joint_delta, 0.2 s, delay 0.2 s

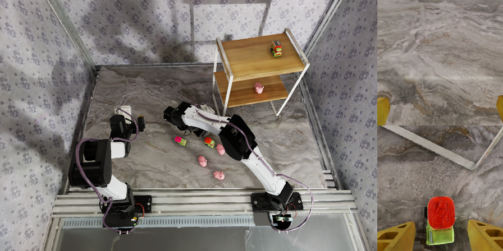R joints 52 142 119 -78 37 106, 348 -25 36, 38 -50 -78, -78 -62 2, 48. L joints 2 90 23 38 1 1, 381 325 61, 87 4 -49, 4 -100 -2, 93. Camera -149 33 951, 48 1 -88, -1 -100 -2

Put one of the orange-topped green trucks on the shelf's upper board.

R489511483533492505499
